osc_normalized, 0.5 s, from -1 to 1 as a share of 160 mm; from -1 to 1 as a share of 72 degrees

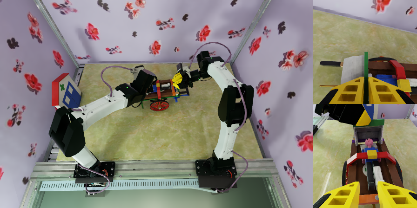R 405 -109 201, -2 90 -43, 100 3 0, 22. L 399 56 208, 80 -4 -59, 9 -98 19, 5. Camera -106 -5 847, 50 -1 -86, -1 -100 0

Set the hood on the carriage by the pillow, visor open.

[0.000, 0.000, 0.000, 0.000, 0.000, 0.000, 0.53, 0.014, -0.119, -0.012, 0.237, 0.023, -0.001, 1.00]
